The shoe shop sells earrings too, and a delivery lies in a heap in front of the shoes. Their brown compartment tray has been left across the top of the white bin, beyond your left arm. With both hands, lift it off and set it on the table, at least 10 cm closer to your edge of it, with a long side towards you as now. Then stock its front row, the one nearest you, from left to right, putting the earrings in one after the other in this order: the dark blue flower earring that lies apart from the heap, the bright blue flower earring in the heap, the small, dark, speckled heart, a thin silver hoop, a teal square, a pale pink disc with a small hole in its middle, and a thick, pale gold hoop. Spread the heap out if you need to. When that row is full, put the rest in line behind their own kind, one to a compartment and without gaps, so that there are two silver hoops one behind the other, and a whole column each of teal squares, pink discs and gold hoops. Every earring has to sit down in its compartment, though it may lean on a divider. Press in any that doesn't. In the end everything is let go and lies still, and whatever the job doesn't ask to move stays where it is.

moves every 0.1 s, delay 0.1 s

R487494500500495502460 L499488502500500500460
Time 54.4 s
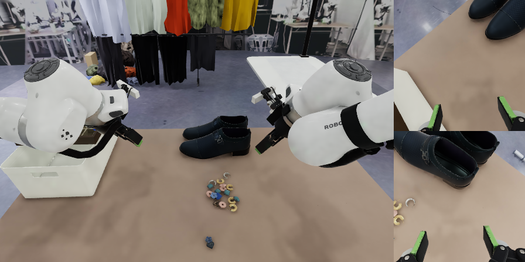C535 R560610392482587546578484561088e610502270 L449608398520584550586508450087e399505270

R474488500500491503460 L498475503500500500460
R459480500499489505460 L494460504497498500460
R454477500499489504460 L491455504495495501460
R445474500499489504467 L480457508493494501463
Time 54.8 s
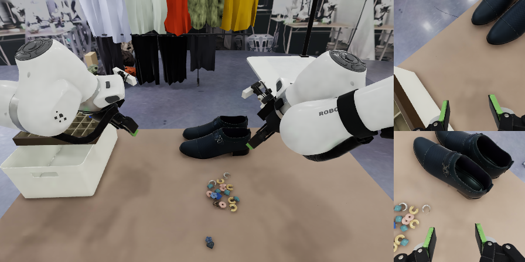C535 R548604392473586543570487570061e611502271 L448597399520585548588507452061e397505265

R443474500499490504477 L471462510493493502473
R441478501499490504487 L459478512492493501482
R440480502499489504500 L454488512492494501491
R438485503499489504500 L451497512492494501500
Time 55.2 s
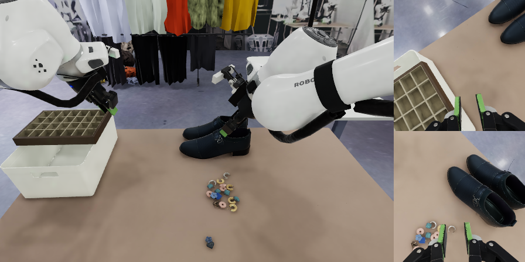C535 R527595391463585539560490579032e610502276 L437584402514590542592504460029e397506262

R437488504499489505500 L452498512493493501500
R437494504499489504500 L453498511493493501500
R436497505499489504500 L451499512493494501500
R435498506500490504500 L451499513493494501500
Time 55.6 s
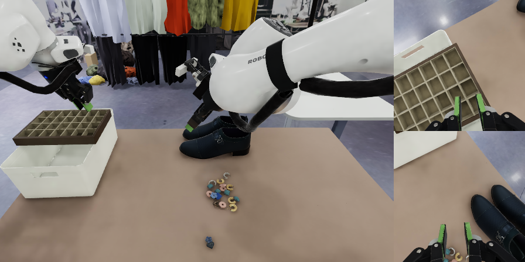C535 R497590392452582530545494589033e599503288 L413583407509594532596501471029e397505268

R435499506500490505500 L452499512493494501500
R435500505499489505500 L452498512493494501500
R436499506499489504500 L451498512492493501500
R435498506499489504500 L452498513492493501500
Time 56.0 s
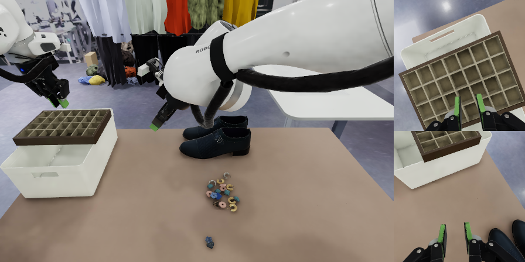C535 R470591393443579521531497595033e584509299 L392583411505597523598500481029e397505277

R435499505500489504500 L453498513493494500500
R435499505499489505500 L452501512493494500500
R435499507499490505500 L451505512492494500500
R441498506499489504500 L459511512492493501500
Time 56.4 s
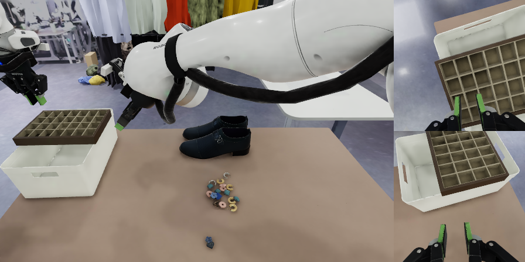C535 R443591394436576511516499599033e570520310 L371584416502599513600499491029e397506290

R447498505500489504500 L466513512493493501500
R461498504500489504500 L476512508493493501500
R469498504499489504500 L481510506493493500500
R485498503499494502500 L491504504496497500500
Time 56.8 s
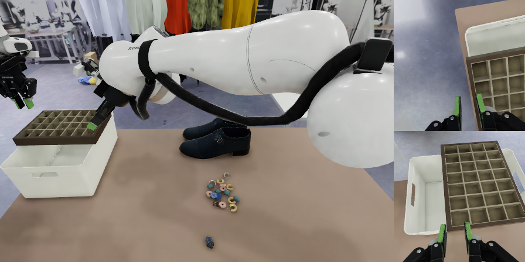C535 R425591395431572502502499600033e560534318 L358589419500600503600500501029e397510303

R495497502 L498500503
R501498499 L501497500
R500498499
hold
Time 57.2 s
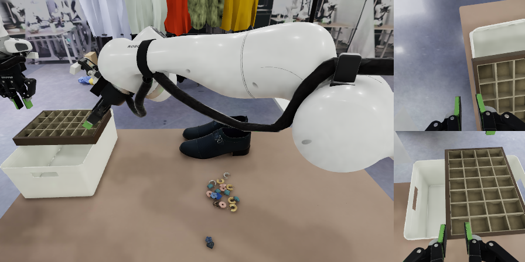C535 R421591396430571497497500600033e557539321 L356590420500600500600500503029e397511307

hold
hold
R499504496 L505504497
R498509493 L510509493
R496514490 L514516490
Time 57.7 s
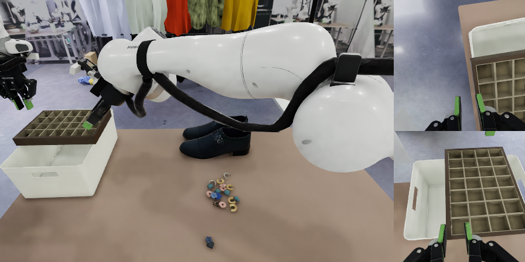C535 R421592395430571498497500600033e557539321 L357591419500600500600500503029e397511306

R495515490 L513519490
R495511494 L507517494
R494509498 L502513498
R495508501 L499511500
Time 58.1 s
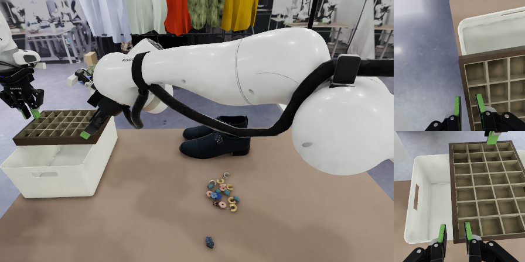C535 R419597392430572498497500600033e557539320 L362598416500600500600500503029e397510303

R495510500 L499512500
R497509500 L499511500
R498506500 L499508501
R499503500500500501468 L500504501500500500471
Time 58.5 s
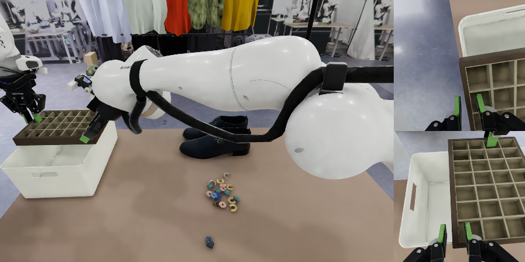C535 R417601392430571498497500600033e555541321 L361602416500600500600500503029e397510304

R499503500500500501468 L500503501500500500471
R500502500500500500471 L500501500500500500475
R501501499500500500481 L500500500500500500483
R501501500500500500490 L500500500500500500489
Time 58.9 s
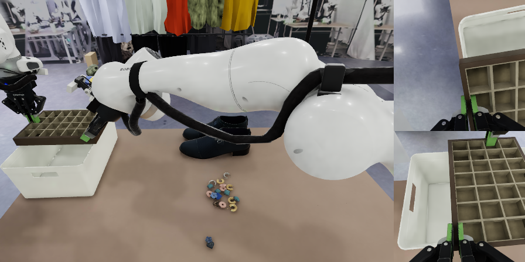C535 R417602392429571498497500600010e555542321 L361603416500600500600500503011e397510304

R501501500500500500490 L500501500500500500490
R501501500500500500490 L500501500500500500490
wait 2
R501494500 L500494500
R501488500 L500487500
R509478493 L507477494
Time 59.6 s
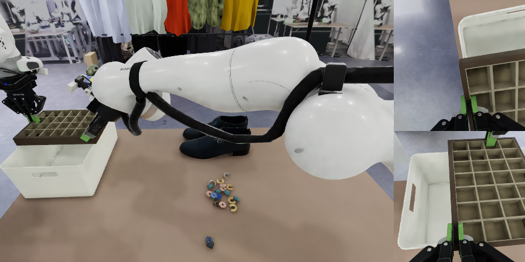C535 R417601392429571498498500600011e556540320 L362602416500600500600500503010e397510303

R515472487 L514471487
R530481473 L529481474
R540494466 L538493467
R546503461 L545502463500501501490
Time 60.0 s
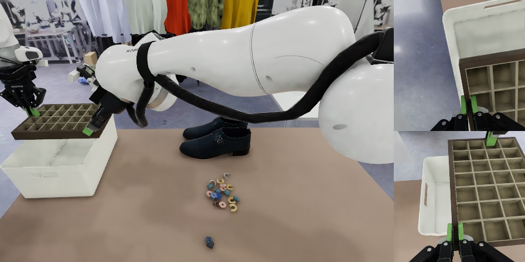C535 R423593387430571498497500600011e561531317 L368594411501600500600499503010e397508296

R544500462500501500490 L543499464
R542499463 L541498464
R543499464 L541499465
R544500464501501501490 L542500465501501500490
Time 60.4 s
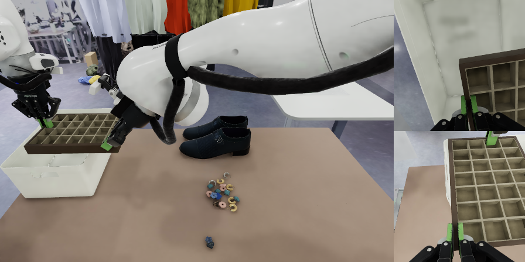C535 R444594370430571498498501600011e577513303 L389595394500600499600500502010e397505277

R543499464 L542499465
R543498463 L541499464
R543498464500501500490 L541499465
R543497464 L541499465
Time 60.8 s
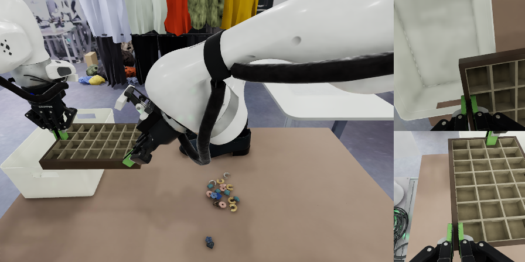C535 R460595357430571499499500600011e589505290 L406595382500600500600500501010e396506264

R542498464 L540499465
R542502464 L540503465500501500490
R541506464500501501490 L540507466
R538518468 L536520469
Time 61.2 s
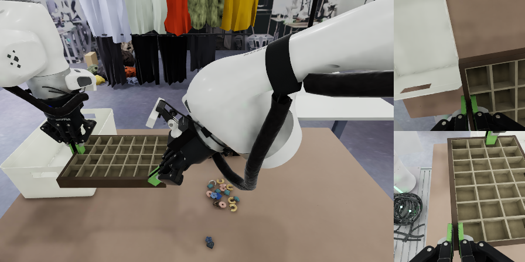C535 R481596340430571500500500600011e603502271 L426596365500600499600500500011e395508252

R534528471 L532530473
R523542480 L521544482
R515548487 L513549489
R506552494 L505553496
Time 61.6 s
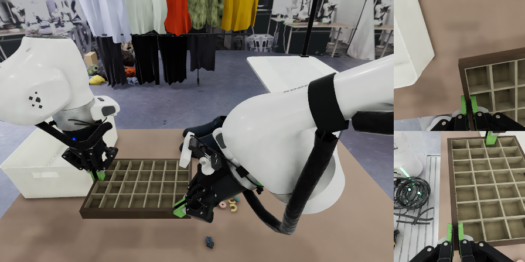C535 R494610329430571500500500600011e609502266 L440611354501600499600499500011e395509250

R504553497500501501490 L502554499501501501490
R501543499 L500544501
R500534500 L498535502
R499518501 L497520502
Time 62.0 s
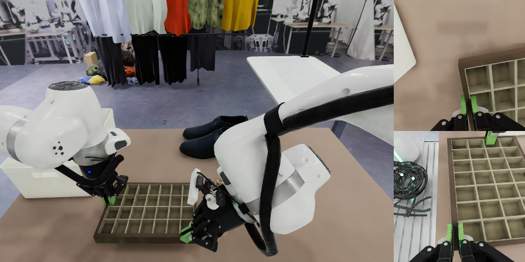C535 R496631327430571500501501600011e598502277 L442632353500600499600500499011e398506259

R499511501 L497512502
R499502501 L497504502
L496501502
R498498501 L496500502
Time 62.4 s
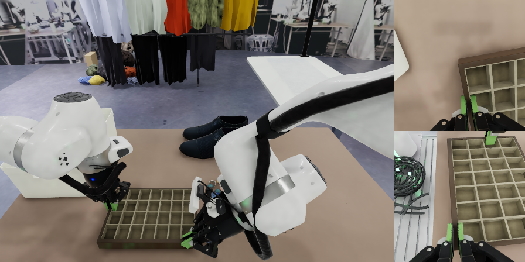C535 R497635327430571500501500600011e594503281 L442636353501600499600499499011e400505263

R498498501 L496500502
R498498501 L496500502
R498498501 L496500502
R498498501 L496500502
R498498501 L496500502
R498500501 L496502502
R498502501 L496504502
R498504501 L496505502
R498503501 L496505502
R498502501 L496503501
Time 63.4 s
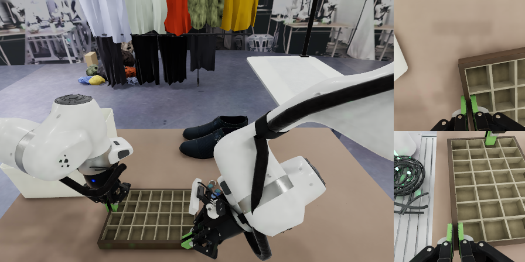C535 R497636327430571500501500600011e594503282 L442637353501600500600499499011e400505264

R498503500 L496504501
R499504500 L496504501
R500500500 L500500500
hold
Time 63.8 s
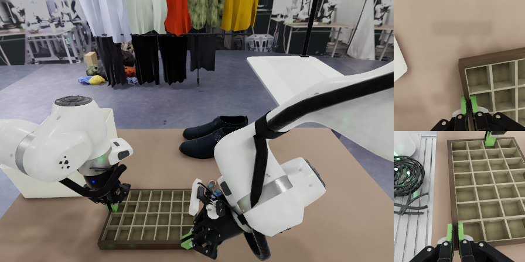C535 R496637327429571501501500600011e593503282 L442638353501600500600499499011e401505265

hold
hold
hold
hold
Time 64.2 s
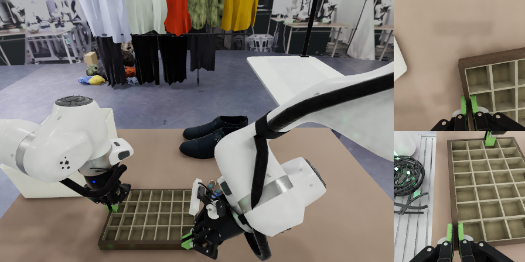C535 R497637327429571501501500600011e593503282 L442638353500600500600500499011e401505265

R499500500500500500514 L499500500500500500514
R499499500500500500512 L499499500500500499511
R499499500500500500512 L499499500500500499511
R498498500 L501498501
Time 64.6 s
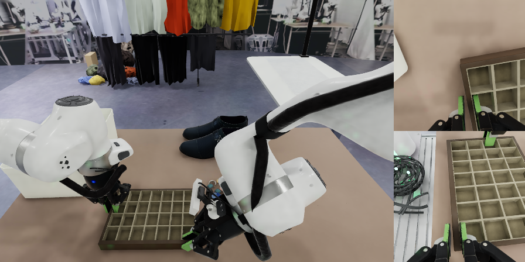C535 R497637327430571501501500600021e594503282 L442638353500600500600500499020e401505265

R503489500 L502491500
R509479500 L502483500
R520467500 L506470497
R527463500 L510464495
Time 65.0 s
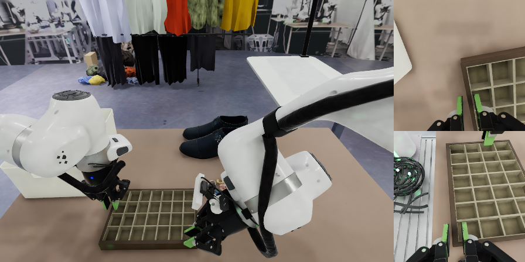C535 R499632328430571501502500600023e599503277 L442633353500600500600500499022e399506262

R541467506499502499500 L529474489500498500500
R551473511499505498500 L545489484500496500500
R557478513499506498500 L556501481499495500507
R555478514499505498500 L553502483499495499507
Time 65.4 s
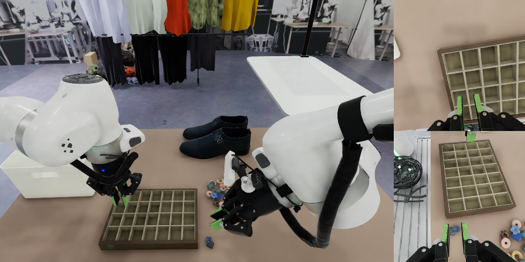C535 R517619332431573505507500600023e617505257 L455625348500600500600500502023e398507257

R555479514498505497500 L551501484500495499500
R556480515498506497500 L553502482500495499500
R556479515499506497500 L553502483500496500500
R557480515499506497500 L553502484500496500500
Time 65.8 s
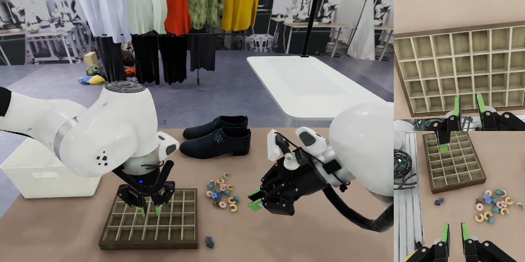C535 R537612338434575510515501599023e628514237 L474626341500600500600500508029e403506262

R556479515499505497500e454523465 L553502484500495500500
R553478514499505498500 L552502483500495500500
R552478515499505498500 L552502484500495500500
R554478515499505498500 L552502484500495499500
